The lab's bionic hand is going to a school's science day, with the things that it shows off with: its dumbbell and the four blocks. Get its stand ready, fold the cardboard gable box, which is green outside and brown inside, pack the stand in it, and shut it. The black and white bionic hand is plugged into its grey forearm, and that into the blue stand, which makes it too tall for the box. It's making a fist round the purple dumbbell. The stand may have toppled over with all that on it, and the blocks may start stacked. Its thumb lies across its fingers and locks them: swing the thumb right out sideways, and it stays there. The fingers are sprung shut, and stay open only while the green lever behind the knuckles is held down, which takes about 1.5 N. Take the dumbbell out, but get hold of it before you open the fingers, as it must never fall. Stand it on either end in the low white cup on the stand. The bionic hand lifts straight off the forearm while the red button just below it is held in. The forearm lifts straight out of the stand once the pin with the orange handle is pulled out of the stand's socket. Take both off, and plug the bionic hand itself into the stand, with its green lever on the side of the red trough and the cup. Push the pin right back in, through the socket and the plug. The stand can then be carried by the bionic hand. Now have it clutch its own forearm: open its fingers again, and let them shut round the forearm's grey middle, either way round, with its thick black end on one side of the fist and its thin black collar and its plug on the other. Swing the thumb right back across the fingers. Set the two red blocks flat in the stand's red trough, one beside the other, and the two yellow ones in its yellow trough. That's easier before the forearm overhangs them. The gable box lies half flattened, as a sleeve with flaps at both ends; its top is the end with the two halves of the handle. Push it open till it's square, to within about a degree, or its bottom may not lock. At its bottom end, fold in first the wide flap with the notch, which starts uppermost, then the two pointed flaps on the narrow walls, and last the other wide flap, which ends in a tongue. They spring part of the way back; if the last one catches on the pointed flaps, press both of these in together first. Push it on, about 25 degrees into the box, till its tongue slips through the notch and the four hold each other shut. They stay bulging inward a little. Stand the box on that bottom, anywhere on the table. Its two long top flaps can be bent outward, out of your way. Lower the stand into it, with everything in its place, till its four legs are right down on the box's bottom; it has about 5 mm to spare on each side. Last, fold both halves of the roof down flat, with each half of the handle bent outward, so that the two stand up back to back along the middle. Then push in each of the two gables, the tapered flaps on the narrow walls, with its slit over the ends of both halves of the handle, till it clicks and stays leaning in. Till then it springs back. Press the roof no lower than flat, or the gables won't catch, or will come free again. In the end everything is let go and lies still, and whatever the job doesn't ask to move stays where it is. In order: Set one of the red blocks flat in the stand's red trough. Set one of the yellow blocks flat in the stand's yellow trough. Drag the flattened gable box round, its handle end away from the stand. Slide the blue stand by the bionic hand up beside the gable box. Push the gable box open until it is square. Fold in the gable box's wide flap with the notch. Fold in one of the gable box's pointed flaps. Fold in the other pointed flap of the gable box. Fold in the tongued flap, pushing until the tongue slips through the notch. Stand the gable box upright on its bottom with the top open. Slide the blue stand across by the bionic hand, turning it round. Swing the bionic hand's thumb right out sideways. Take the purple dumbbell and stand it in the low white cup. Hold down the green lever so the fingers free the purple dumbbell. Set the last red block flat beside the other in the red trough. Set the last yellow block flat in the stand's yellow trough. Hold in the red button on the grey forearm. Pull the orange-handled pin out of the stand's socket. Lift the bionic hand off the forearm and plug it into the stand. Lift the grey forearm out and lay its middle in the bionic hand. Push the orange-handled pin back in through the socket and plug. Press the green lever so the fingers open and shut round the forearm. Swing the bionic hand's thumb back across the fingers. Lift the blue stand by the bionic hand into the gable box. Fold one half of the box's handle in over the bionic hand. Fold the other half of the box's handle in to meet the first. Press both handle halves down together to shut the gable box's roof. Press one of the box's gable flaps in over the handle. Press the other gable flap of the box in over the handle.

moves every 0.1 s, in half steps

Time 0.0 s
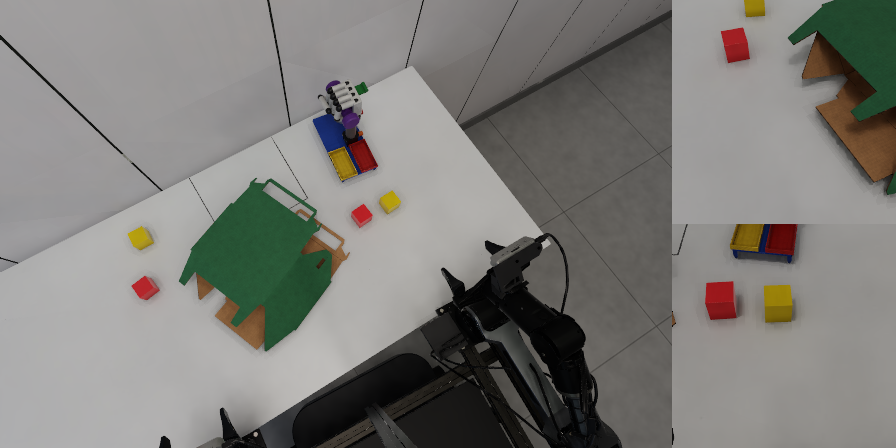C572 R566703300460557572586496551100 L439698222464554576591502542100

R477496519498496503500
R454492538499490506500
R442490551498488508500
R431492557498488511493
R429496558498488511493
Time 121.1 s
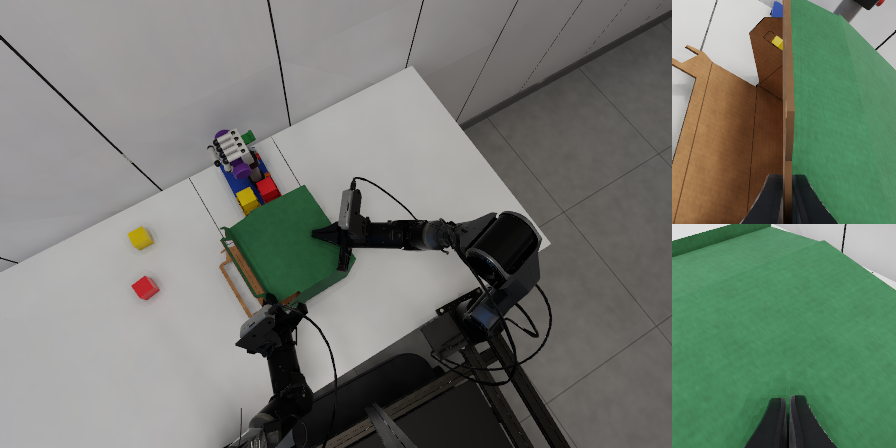C572 R487724317406533510511499599000 L464720281472540587572449547002

R507530488497496489500 L463508476496502507498
R510532492497498489500 L460504474494500506498
R512530495496500491500 L470494480493498508498
R513526498498500492500 L480490486492498509498
R513524501498502492500 L490492494492498509498
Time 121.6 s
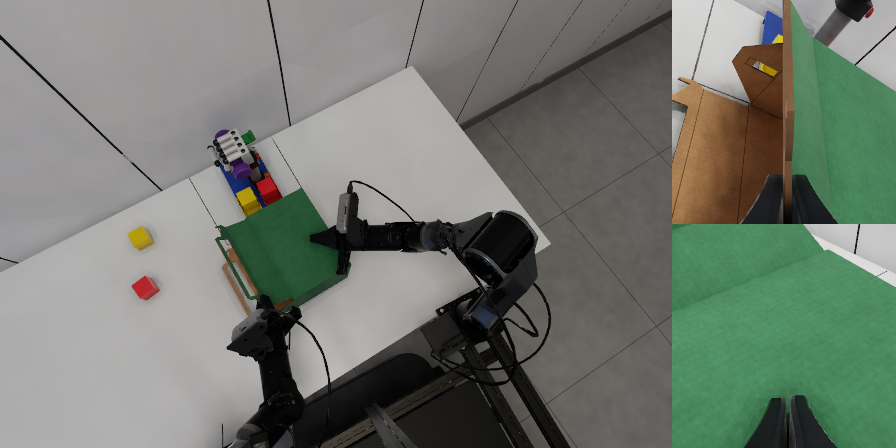C572 R486725315406533508508500600000 L462716280475539588574448544002

R513524501499502490500 L493494496491496507498
R514524504499502490500 L493498496492496505498
R514524504499502490500 L491504492492496505498
R514524504499502490500 L491506492495496504498
R514522504499502490500 L491506495496496502498
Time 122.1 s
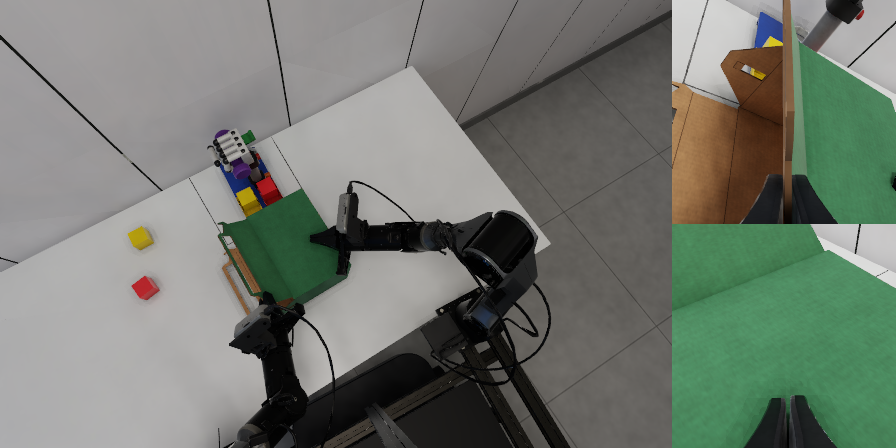C572 R486726315406533508508500600000 L464713281475540588573448544002

R514522504499502490500 L495504497
R514522504499502490500 L497502498496496502498
R514524504499502490500 L495506497
R514524504499502490500 L491510495495496504498
R514522504499502490500 L488514493494496506498
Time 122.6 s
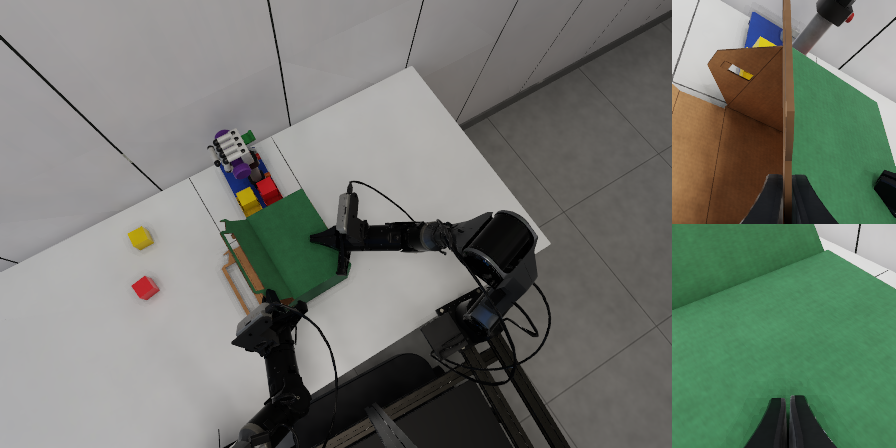C572 R486726315406533508508500600000 L466711282475539589572446544002

R514522504499502490500 L486514492494496506498
R514522504499502490500 L486516492494496506498
R514522504499502490500 L485516494494498506498
R514522504499502490500 L485514494496498507498
R514522504499502490500 L486514492496498507498
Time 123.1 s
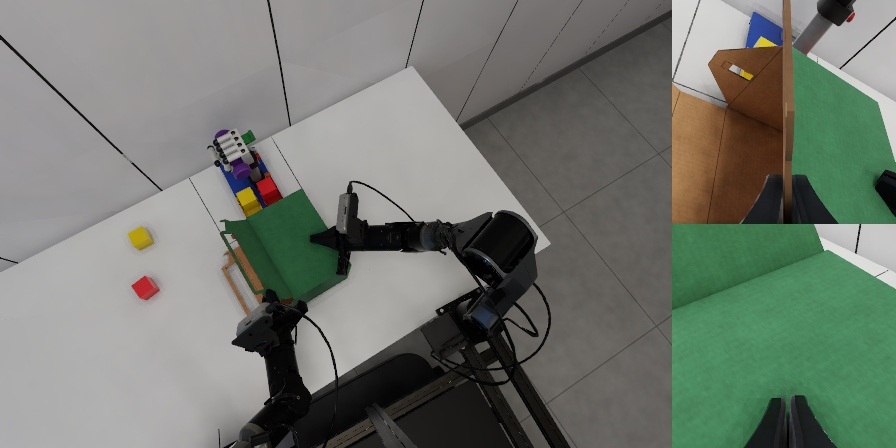C572 R486726315406533507508500600000 L466712282475540588572447544002

R514522504499502490500 L488512493497498505498
R514522504499502490500 L490510497
R514522504499504490500 L494506499
R513522505498504492500 L496504500
R513522505498504492500
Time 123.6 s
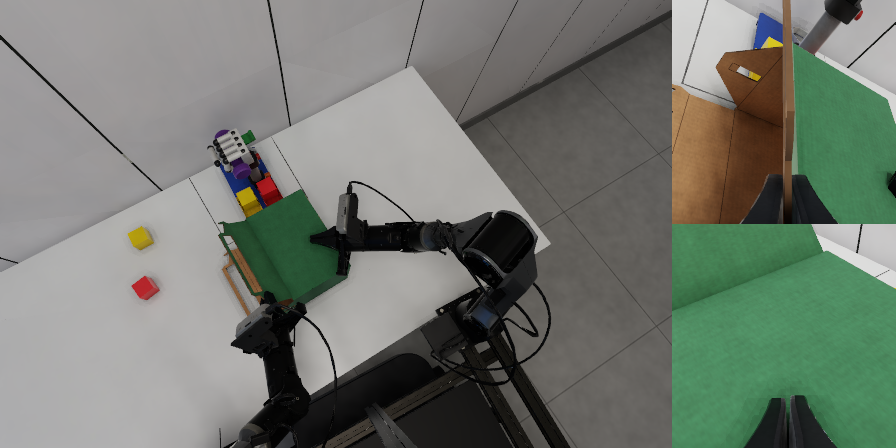C572 R486726315406533507508500600000 L465713281474540588573449545002

R513520505500502493500
R513520505500502493500
R513520505500504493500
R513520505500504493500 L500500500499500497520
R513518505500502493500 L500500500498500499520
R511518504498502492500 L502500501498500499514
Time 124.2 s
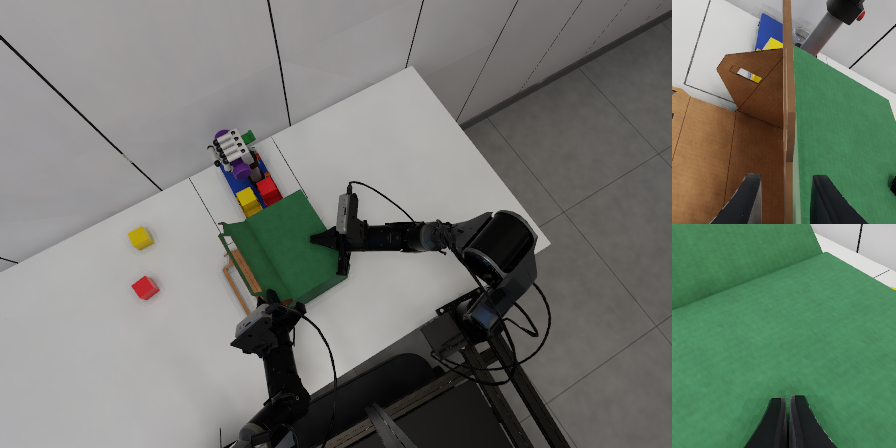C572 R486726315406533507507499600000 L464713281474540588573449545021

R510518506498504492500
R513518505498504492500
R513520505498504492500
R513520505498504492500
R513520505498504492500 L499512497
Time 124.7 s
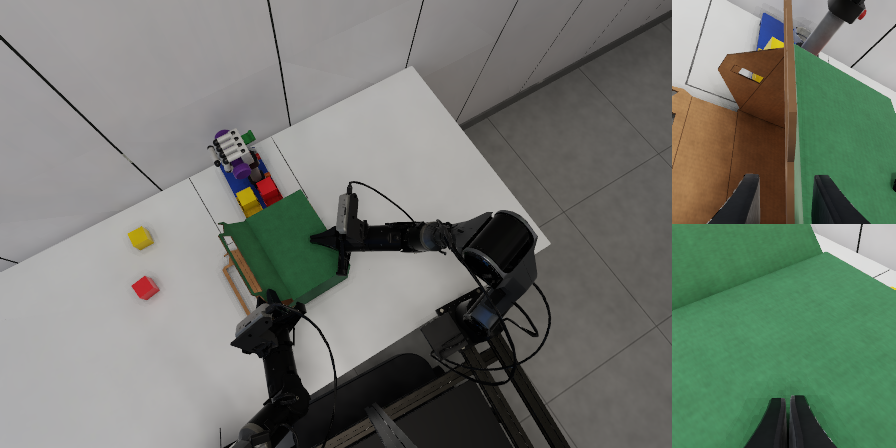C572 R486726315406533507507499600000 L464713281473541587574450546022

R513520505498504492500 L496524495499500502500
R513520505498504492500 L496534495
R513518505498504492500 L497538498497502505500
R512518507498504492500 L497526498
R512518507498504492500 L503518502
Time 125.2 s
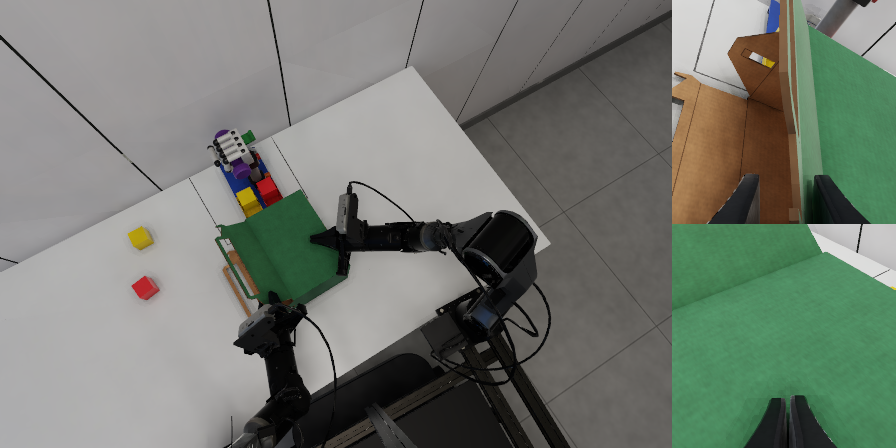C572 R486726315406533507507499600000 L464719281473542587574452546022

R513518505498504492500 L507514504
R513520505498504492500 L508512507
R513520505498504492500 L509508508
R513520505498504492500 L513498510504500500489
R513520505498504492500 L514490511504500500489
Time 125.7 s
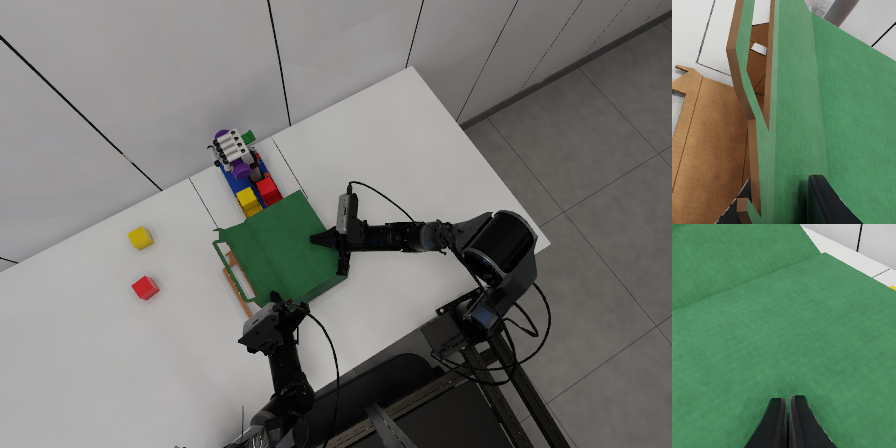C572 R486726315406534507508500600000 L466722282473543586574453547014

R511518504500504493500 L514488511504500500494
R511518504500502493500 L512492507
R510518506500502493500 L508494502
R510516506500502493500 L504494500
R513518505498504492500 L502494501
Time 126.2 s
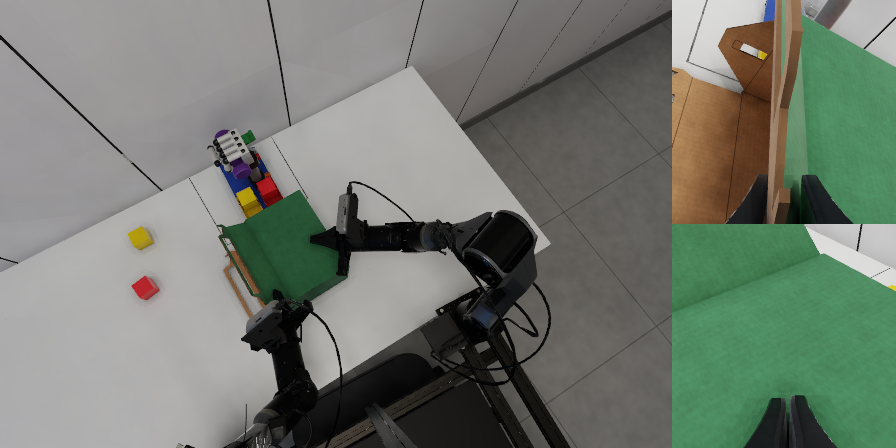C572 R486726315406534507508500600000 L467721283473542586574452547011

R513518505498504492500 L502494501503500502489
R513518505500504493500 L502494501503500502489
R511518504500502493500
R511518504500502493500 L493504496
R511516504500502493500 L493504496
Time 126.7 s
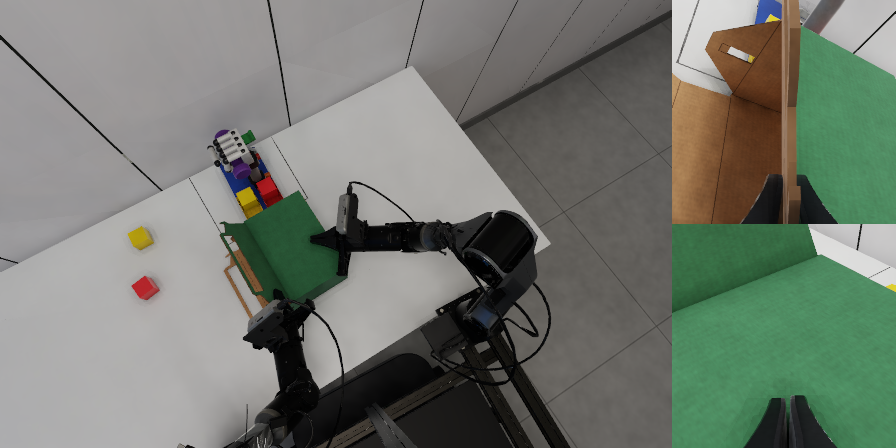C572 R486726315406534507508500600000 L468720284474541587574450546002

R511518504500504493500 L493504496
R511518504500504493500 L493502496
R511518504500502493500 L495502497
R511516504500502493500 L495502497
R511516504500502493500 L495502497
R513518505500504493500 L494502499
R513518505500504493500 L494502499
R512518507500504493500 L495502497
R510516506500502493500 L495502497
R514486511500502496500 L494502499
R521458515499504497500 L494502499
R525438520 L497502498
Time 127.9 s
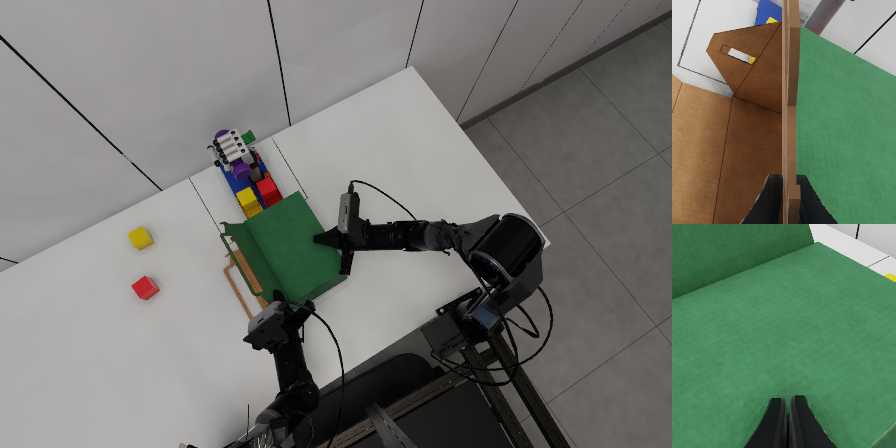C572 R489726316408539508508500600000 L468720283473540588575451545002

R527436544501512505500
R525432564504518514500
R525434580507522516500 L502504501
R525432587509524517500 L502504501
R527432588509524517500 L502504501
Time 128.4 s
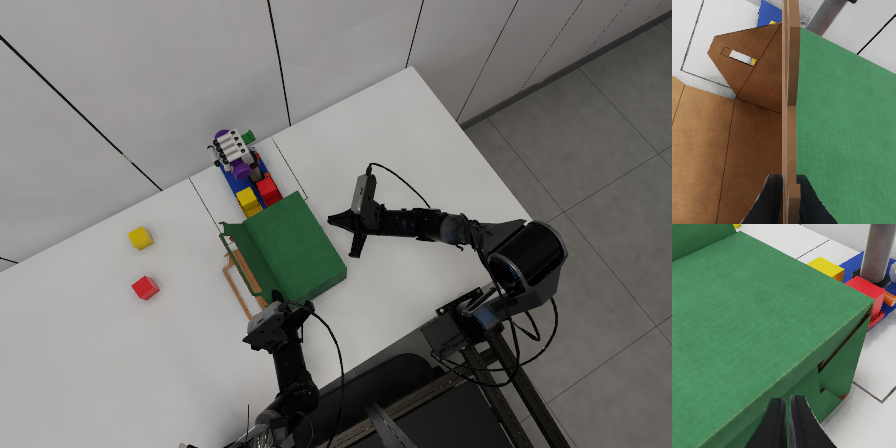C572 R497723328411542520522500598000 L468720283473540588575452545002

R528432586510524518500 L502504501
R533432585511524516500 L514486508496506502498
R539432583511524516500 L526468515494512506498
R543432581511524516500 L535454523492516509498
R545432578511524516500 L542446527495520509498
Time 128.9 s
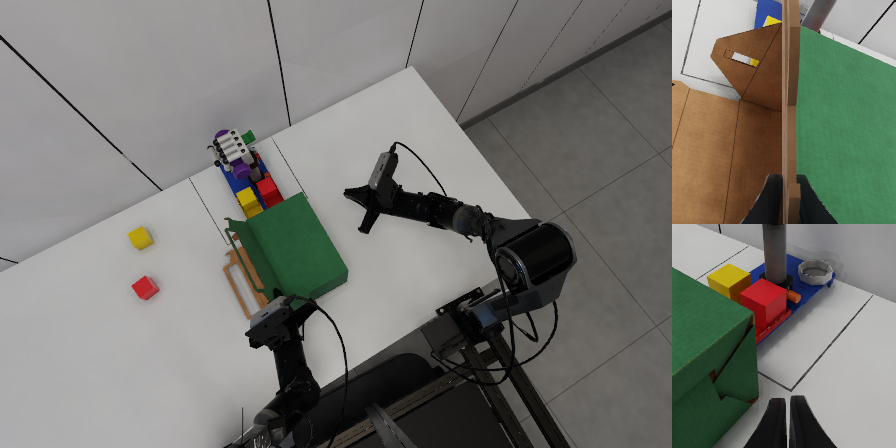C572 R505720342415540535538498593000 L468719284473543586580460545002

R546430576512524514500 L549440531498526508498
R547430577514524515500 L549444531498528508498
R551430574514524515500 L550446530498530508498
R556430570515524514500 L550448530500530507498
R558428567515524514500 L551448528500530507498
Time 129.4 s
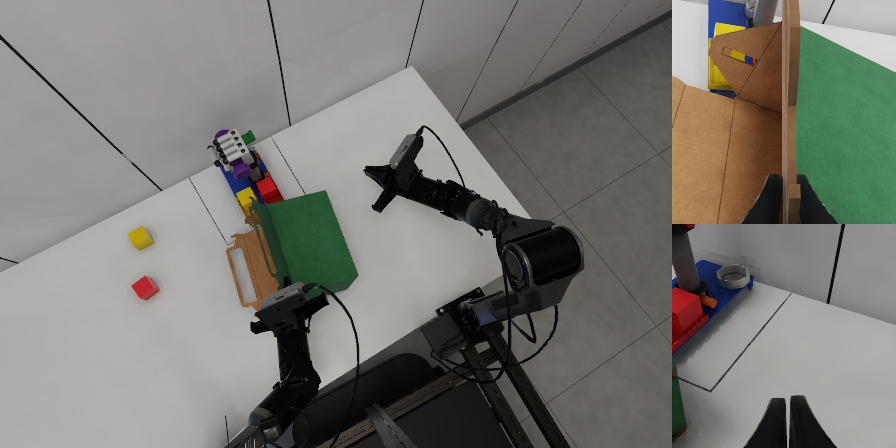C572 R519716357424538552555496583000 L475712289483546587591474531002

R561428566515524514500 L553452529500530507498
R563428565515524514500 L554452527502530508498
R563428563514524511500 L555454525502530508498
R566428558514524511500 L555456525502530508498
R571428553517524510500 L555456525502530508498
